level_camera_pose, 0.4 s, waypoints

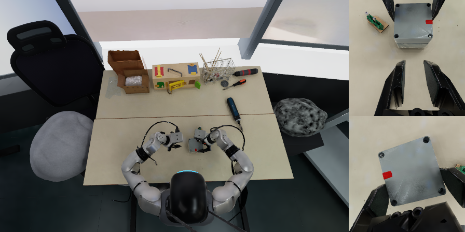R 130 980 264, -53 85 -4, -6 1 100, 75. L 23 941 258, 67 74 5, 7 0 -100, 25. Camera 1040, -1 91 41, 100 1 0
R533745316447585496494501600075 L506735314567574505507500400025

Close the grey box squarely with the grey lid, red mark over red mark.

R533745316447585495493501600034
